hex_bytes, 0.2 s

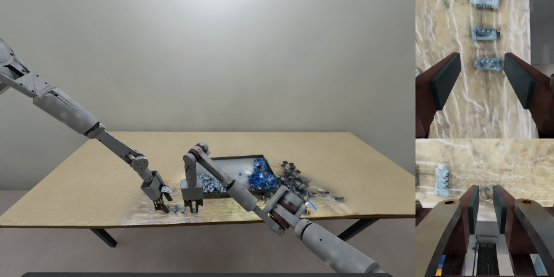R -61 650 338, 0 100 0, 100 0 8, 16. L -186 643 355, 23 97 -2, -6 0 -100, 48. Base. Head 0 36. Camera 679, 0 59 81, 100 0 0

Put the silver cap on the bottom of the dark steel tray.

83788F7C68007FE80BEB67FA7E27E07F77E97495E7800800800800800
